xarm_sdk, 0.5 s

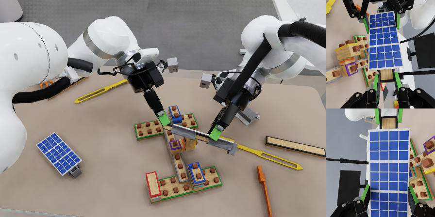R 389 -132 156, -75 49 -44, 50 1 -86, 72. L 420 1 176, -72 -54 -43, -51 0 86, 31. Camera 7 -29 738, 63 5 -77, 8 -100 0
right.set_servo_cartesian([388.7, -131.8, 155.8, -116.8, -14.6, 64.1])
right.set_gripper_position(693)
left.set_servo_cartesian([420.2, 1.4, 175.8, 116.5, -16.0, -60.7])
left.set_gripper_position(299)

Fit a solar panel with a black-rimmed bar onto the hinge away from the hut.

right.set_servo_cartesian([388.4, -133.9, 155.2, -116.8, -14.6, 64.1])
right.set_gripper_position(309)
left.set_servo_cartesian([420.1, -0.8, 175.3, 116.6, -15.9, -60.8])
left.set_gripper_position(3)
